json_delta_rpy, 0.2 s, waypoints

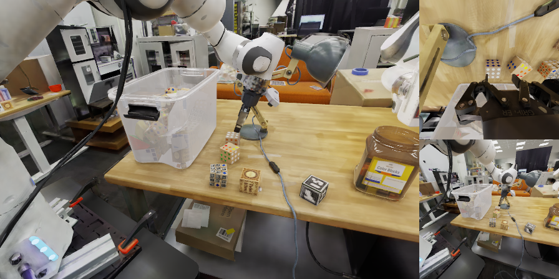R 681 -110 102, -13 29 -95, -94 -34 2, 69. Camera -1 -468 486, 70 52 -49, 57 -82 -5

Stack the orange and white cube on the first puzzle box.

{"arm": {"position": {"x": 13.3, "y": 7.5, "z": -14.1}, "rotation": {"roll": -0.1, "pitch": -1.5, "yaw": -0.4}, "grip": 0.84}}
